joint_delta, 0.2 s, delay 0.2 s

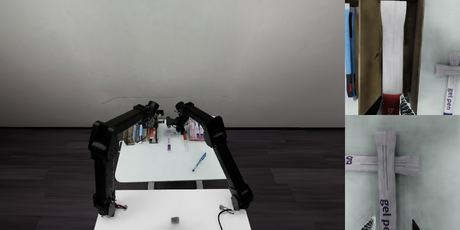R joints 25 149 127 -60 -17 -66, 461 -41 35, -2 32 -95, 100 2 -2, 34. L joints -25 115 93 -45 -10 -25, 437 128 126, 32 2 -95, 3 -100 -2, 17. Camera -87 -9 863, 64 0 -77, -4 -100 -3

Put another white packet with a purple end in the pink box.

R501513478527491481499 L500500500500500500486
